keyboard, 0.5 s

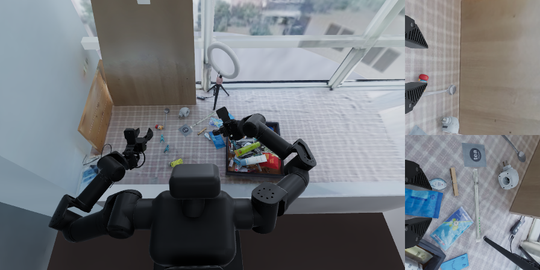R 99 1110 670, -29 83 47, 84 0 54, 44. L -325 1058 633, 0 50 87, 100 -1 1, 53. Camera 1211, 0 87 50, 100 0 0

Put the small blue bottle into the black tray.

R> a53 f25 w4 e1 x2
